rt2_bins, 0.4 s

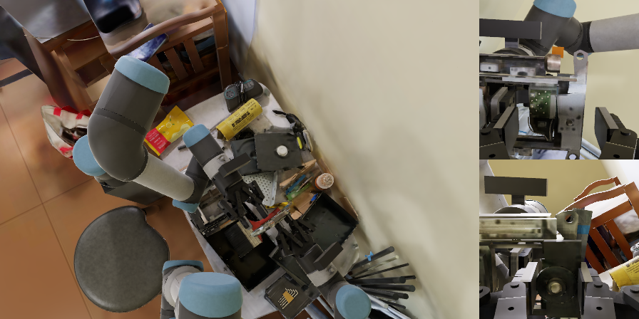R 402 -139 249, -16 99 0, 85 14 -50, 28. L 337 -102 285, 14 -99 1, -83 -11 54, 55. Camera 281 -114 1318, 9 17 -98, 89 -46 0

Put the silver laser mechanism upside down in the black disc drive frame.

0 128 128 128 128 128 128 255 129 124 128 130 129 128 89
